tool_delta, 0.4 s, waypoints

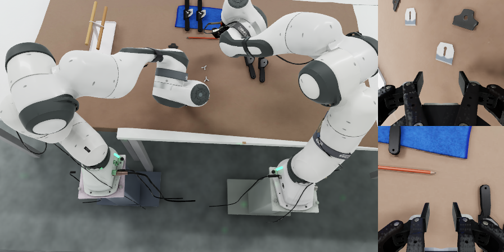R 176 1019 846, 2 95 32, 100 -4 7, 38. L -58 1050 593, -29 81 51, 55 58 -61, 60. Camera 1114, 1 93 37, 100 -1 0

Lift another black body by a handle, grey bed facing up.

R441546477504499500501 L500500500500500500500
